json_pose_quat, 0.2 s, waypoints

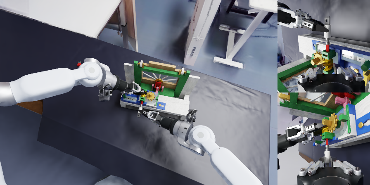R 466 32 127, 24 89 -40, 4 -42 -91, 16. L 559 50 129, 27 -66 -70, -8 71 -70, 28. Camera 198 -45 898, 42 14 -90, 31 -95 0
{"right": {"position": [0.466, 0.032, 0.127], "rotation": [0.538, -0.834, 0.050, -0.112], "gripper": 0.016}, "left": {"position": [0.559, 0.050, 0.129], "rotation": [0.114, -0.087, 0.919, -0.368], "gripper": 0.028}}

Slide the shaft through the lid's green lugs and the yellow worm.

{"right": {"position": [0.473, 0.033, 0.127], "gripper": 0.000}, "left": {"rotation": [0.113, -0.087, 0.918, -0.369], "gripper": 0.015}}
